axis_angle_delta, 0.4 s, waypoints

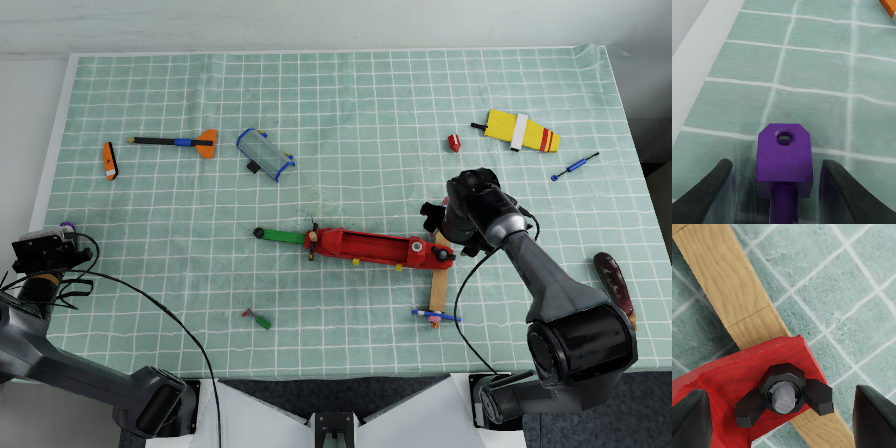R 283 -230 101, -2 -8 -100, -61 -79 8, 59. L 329 572 21, 84 16 -51, 18 -98 -1, 34. Camera 6 0 928, 36 -1 -93, -2 -100 0

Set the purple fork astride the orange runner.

right position: 0.0 0.0 0.0; gripper: 5.9
left position: 1.3 0.0 -0.8; rotation: -0.70 0.07 -0.71 0.5; gripper: 3.4
